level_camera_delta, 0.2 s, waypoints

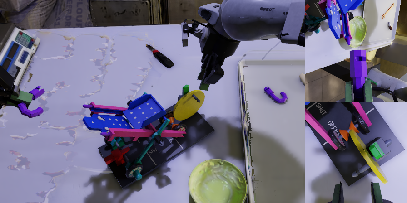R 81 652 587, -35 93 -12, -1 12 99, 34. L -301 455 389, 76 65 4, 65 -76 7, 13. Camera 846, -7 78 63, 100 9 0

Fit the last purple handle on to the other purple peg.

R566519521495537487501 L508548536459520490487
